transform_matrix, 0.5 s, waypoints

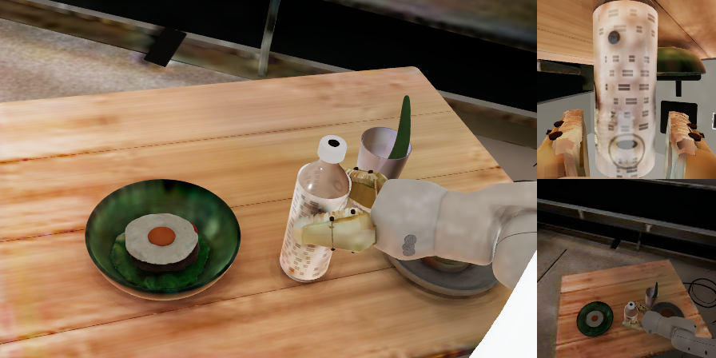R 463 -35 119, 53 81 -25, -84 55 0, 96. Camera -110 220 704, 71 -24 -67, -20 -97 13
matrix: -0.136 -0.836 0.532 0.463 -0.209 0.549 0.809 -0.035 -0.968 -0.001 -0.250 0.119; gripper: 0.096

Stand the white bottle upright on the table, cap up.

matrix: -0.138 -0.835 0.532 0.450 -0.211 0.550 0.808 -0.053 -0.968 -0.001 -0.252 0.136
